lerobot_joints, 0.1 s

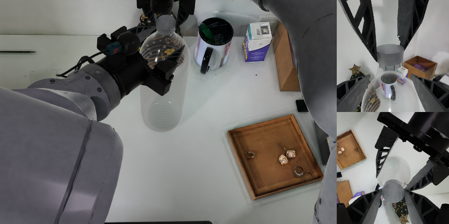R joints -125 89 128 -63 67 -47 87, 437 -23 334, 0 0 -100, 16 99 0, 31. L joints 105 112 -98 -135 161 -50 -44, 437 -24 281, 74 -62 -24, -64 -77 -1, 62. Camera 0 3 847, 47 -4 -88, -2 -100 4
{"right_j1.pos": -125.5, "right_j2.pos": 89.4, "right_j3.pos": 128.3, "right_j4.pos": -63.4, "right_j5.pos": 66.5, "right_j6.pos": -47.0, "right_j7.pos": 87.3, "right_grip.pos": 37, "left_j1.pos": 105.1, "left_j2.pos": 112.0, "left_j3.pos": -98.0, "left_j4.pos": -134.6, "left_j5.pos": 161.3, "left_j6.pos": -49.8, "left_j7.pos": -43.8, "left_grip.pos": 75}

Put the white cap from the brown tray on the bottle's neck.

{"right_j1.pos": -124.8, "right_j2.pos": 90.3, "right_j3.pos": 126.4, "right_j4.pos": -65.3, "right_j5.pos": 66.2, "right_j6.pos": -41.6, "right_j7.pos": 84.4, "right_grip.pos": 23, "left_j1.pos": 105.2, "left_j2.pos": 112.0, "left_j3.pos": -98.0, "left_j4.pos": -134.6, "left_j5.pos": 161.3, "left_j6.pos": -49.5, "left_j7.pos": -43.7, "left_grip.pos": 71}
